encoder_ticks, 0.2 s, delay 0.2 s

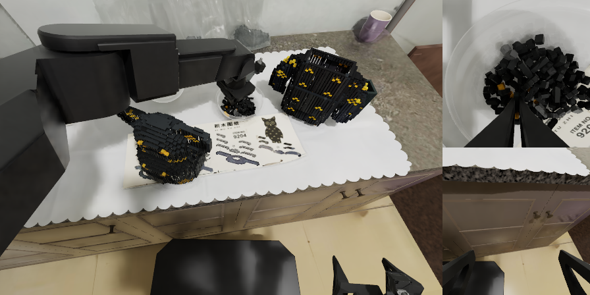R joints 60 7 -8 -119 -2 -3 2, 219 -285 -1, 85 -12 -52, -3 -98 17, 99. L joints 69 -4 -96 53 73 3 -68, 660 -8 33, 12 1 -99, -77 -63 -10, 5. Torso joints 95. Base. Camera 218 26 502, 50 0 -87, 2 -100 1
2729,2128,1960,694,2025,2011,2067,99,2838,2003,956,2646,2874,2079,1271,5,95,0,0,2048

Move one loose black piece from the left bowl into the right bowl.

2729,2128,1960,694,2025,2011,2067,99,2838,2004,956,2645,2872,2079,1272,18,95,0,0,2048
